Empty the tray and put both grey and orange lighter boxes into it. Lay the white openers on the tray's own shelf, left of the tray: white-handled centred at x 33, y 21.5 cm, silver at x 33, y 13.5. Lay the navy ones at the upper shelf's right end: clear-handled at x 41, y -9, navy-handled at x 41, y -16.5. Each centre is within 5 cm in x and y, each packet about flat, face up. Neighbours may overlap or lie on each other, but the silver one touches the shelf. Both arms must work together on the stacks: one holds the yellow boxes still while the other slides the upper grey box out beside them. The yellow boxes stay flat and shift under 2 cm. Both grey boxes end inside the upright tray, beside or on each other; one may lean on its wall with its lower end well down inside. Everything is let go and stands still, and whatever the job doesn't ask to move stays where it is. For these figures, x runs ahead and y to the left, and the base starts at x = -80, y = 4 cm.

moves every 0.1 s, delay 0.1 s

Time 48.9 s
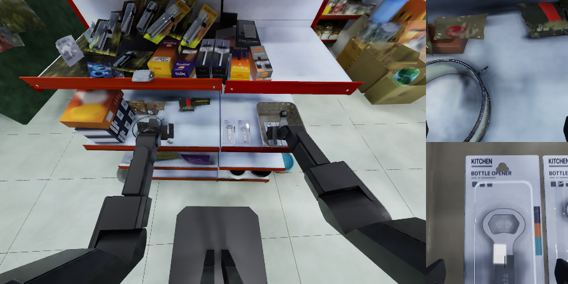C560 R585659355501585553600499500078e597597255 L437633351490554584599514503099e433608234

R499496503
R499497502
R500498501
R500498501
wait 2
R502504502500500500477
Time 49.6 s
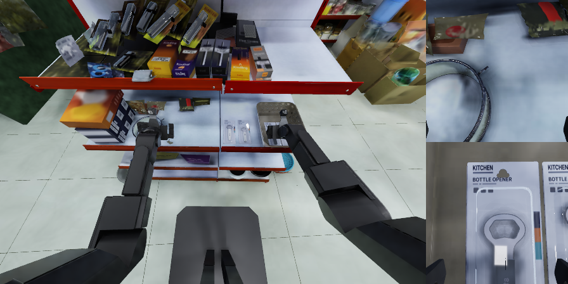C560 R585658356501584554600500499078e597597256 L437633351490554584599514503099e433608234

R505510503500500500477
R505514501499501499488
R504517496
R495513495
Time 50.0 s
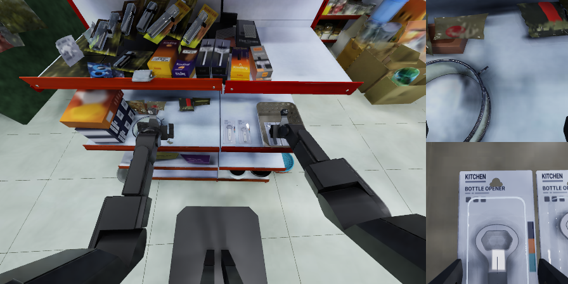C560 R587659358501583556600500499054e597596258 L437633351490554584599514503099e433608234

R489509496
R485505498
R484504497
R489493497
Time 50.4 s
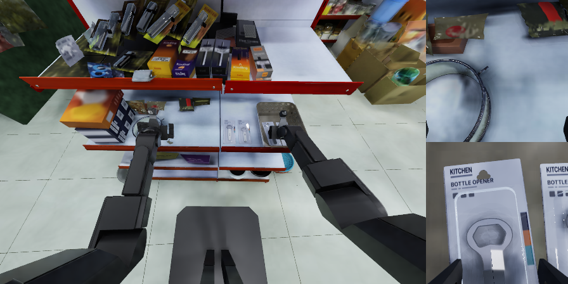C560 R586661358502583555600500497054e596597258 L437633351490554584599514503099e433608234

R493482497
R495489499
R498504498
R502511494
